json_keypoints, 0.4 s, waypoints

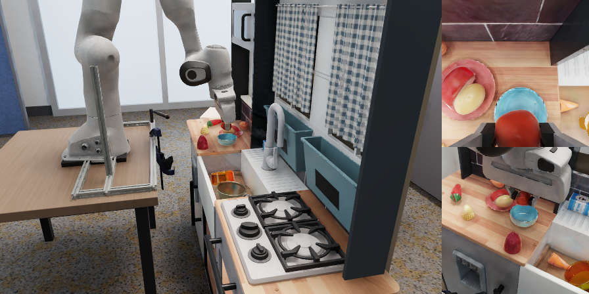R 421 19 75, 12 0 -99, 0 -100 0, 36. Camera 166 -1171 494, 18 90 -39, 98 -20 -1
{"arm": {"points": [406.6, 19.2, 193.8, 420.5, 47.5, 74.6, 420.6, -8.9, 74.6]}}

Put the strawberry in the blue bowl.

{"arm": {"points": [408.9, 18.0, 186.9, 422.6, 44.4, 67.6, 422.8, -9.0, 67.8]}}
